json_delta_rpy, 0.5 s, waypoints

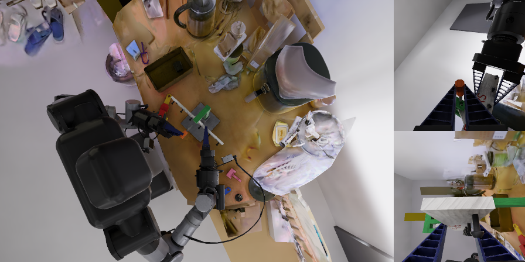R 353 -13 291, 49 87 1, 1 0 -100, 46. L 256 7 335, 53 -69 49, 21 -46 -86, 15. Camera 281 -58 1347, 3 5 -100, 90 -44 1

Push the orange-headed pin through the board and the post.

{"right": {"position": {"x": 0.0, "y": 0.1, "z": -0.1}, "rotation": {"roll": 0.0, "pitch": 0.0, "yaw": 0.1}, "grip": 0.00}, "left": {"position": {"x": 11.7, "y": 5.0, "z": -0.5}, "rotation": {"roll": 0.1, "pitch": 0.2, "yaw": 0.1}, "grip": 0.00}}
